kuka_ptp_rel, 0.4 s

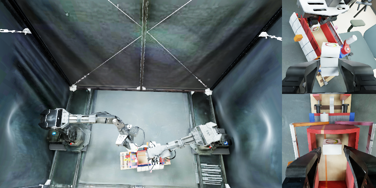R joints 17 17 1 2 84 -170, -123 -101 124, 4 -22 -97, -99 -13 -1, 41. L joints 8 -4 24 -50 52 47, -75 56 206, -55 -46 -69, -83 37 42, 35. Camera -229 15 1235, 45 -1 -89, 2 -100 2

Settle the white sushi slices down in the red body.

R: PTP_REL {A1 -0.03, A2 -1.41, A3 -3.20, A4 -0.01, A5 4.62, A6 0.09}
R: GRIP(41.2)
L: GRIP(0.0)
